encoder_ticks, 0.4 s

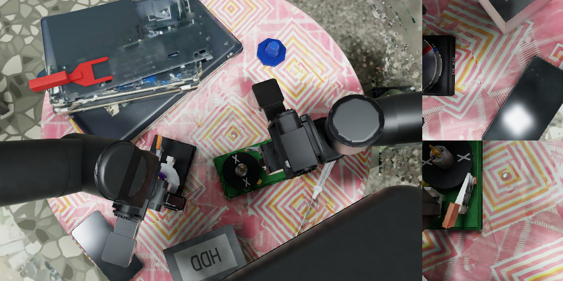R joints -25 -51 71 -120 -122 15 -78, 218 -138 64, 0 0 -100, -12 -99 0, 0. L joints -96 21 -143 -109 -50 -23 -36, 267 118 65, 0 0 -100, 68 73 0, 107. Camera 153 42 910, 19 -9 -98, -44 -90 0
1768,1469,2860,680,663,2213,1165,0,961,2291,417,811,1476,1783,1644,107

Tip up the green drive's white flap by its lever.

1761,1451,2855,654,653,2218,1158,13,961,2291,417,811,1476,1783,1644,107
